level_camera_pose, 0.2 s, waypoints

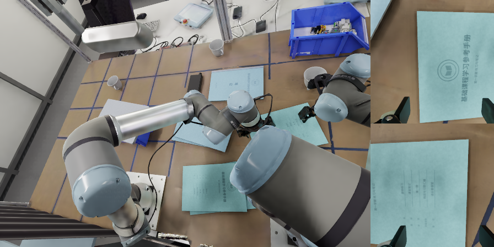R 261 837 364, -15 99 -2, 98 15 13, 88. L 38 839 334, 16 99 2, 98 -16 12, 87. Camera 927, -30 84 44, 94 34 0
R565709341485599498598515513088 L510710334516599502598484512087

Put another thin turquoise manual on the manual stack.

R565711341 L510711334
